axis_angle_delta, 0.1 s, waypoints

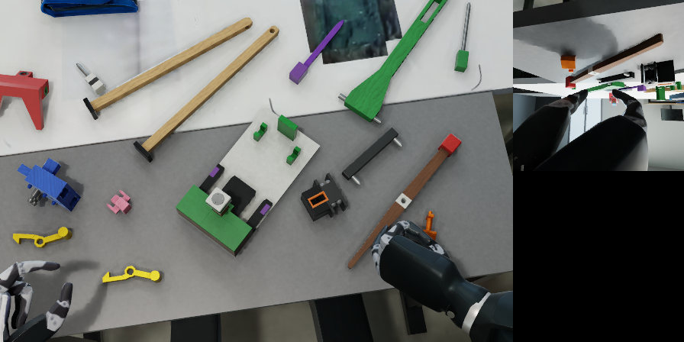R 344 -195 60, 80 -16 -58, 18 98 -2, 34, tips 20 91 173, 21 143 190, 2 93 123, -16 98 125, -34 101 121. L 319 249 157, 46 -88 -7, 76 36 54, 21, tips 12 93 168, 14 136 180, 20 94 118, 37 92 111, 53 94 119. Camera 182 26 1018, 27 -3 -96, -11 -99 0

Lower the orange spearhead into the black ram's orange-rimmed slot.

right position: -2.1 0.5 -2.3; rotation: -0.23 -0.75 -0.62 10.5; gripper: 3.8; thumb: 0.0 0.1 0.0; index: 0.0 0.0 0.0; ring: 0.0 0.0 0.0
left position: 0.0 0.0 0.1; rotation: 0.55 0.43 -0.72 0.2; gripper: 2.7; thumb: 0.0 0.1 0.0; index: 0.0 -0.1 0.0
